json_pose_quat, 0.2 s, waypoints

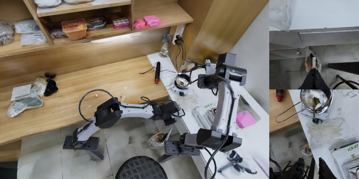R 271 -355 322, 46 1 -89, -2 -100 -3, 20. L 166 -257 79, 18 -60 -78, -96 -29 0, 2. Camera -176 -2 917, 55 0 -84, 4 -100 3
{"right": {"position": [0.271, -0.355, 0.322], "rotation": [0.010, -0.971, 0.013, -0.239], "gripper": 0.020}, "left": {"position": [0.166, -0.257, 0.079], "rotation": [0.201, 0.757, -0.562, 0.267], "gripper": 0.002}}

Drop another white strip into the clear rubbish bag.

{"right": {"position": [0.270, -0.355, 0.321], "rotation": [0.010, -0.971, 0.013, -0.240]}, "left": {"position": [0.169, -0.257, 0.079], "rotation": [0.199, 0.755, -0.563, 0.269], "gripper": 0.000}}
